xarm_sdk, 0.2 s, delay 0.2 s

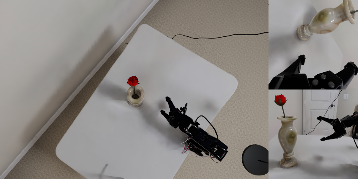R 212 7 131, 81 4 -59, 52 -51 69, 78. Camera 261 136 975, 12 -12 -99, -74 -68 0
arm.set_servo_cartesian([211.9, 7.4, 131.1, 130.6, -25.6, 72.7])
arm.set_gripper_position(588)

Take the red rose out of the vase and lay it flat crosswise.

arm.set_servo_cartesian([237.3, 14.6, 158.5, 129.7, -39.8, 66.7])
arm.set_gripper_position(460)
